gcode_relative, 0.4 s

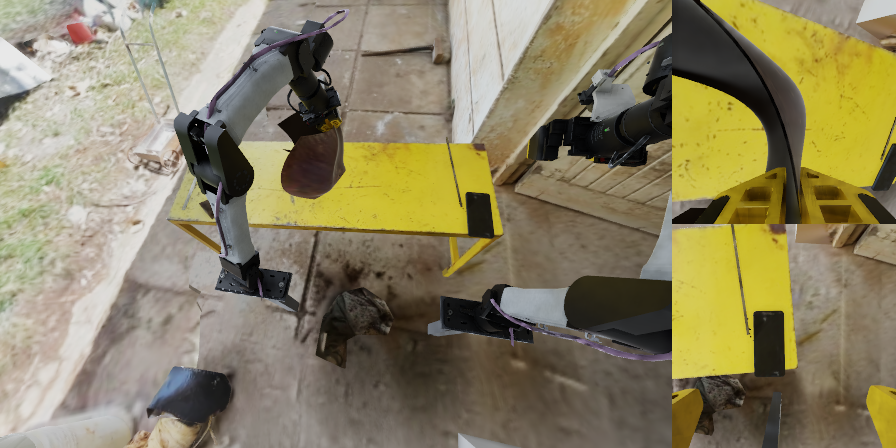R 279 -352 298, 44 0 -90, 2 -100 0, 94. L 405 131 214, 22 -29 -93, 32 -88 34, 6. Camera -116 -9 707, 42 15 -90, 17 -98 -8

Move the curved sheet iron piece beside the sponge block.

T2 G91 G1 X-0.4 Y56.2 Z0.3 A0.2 B0.4 C7.5 S0.0
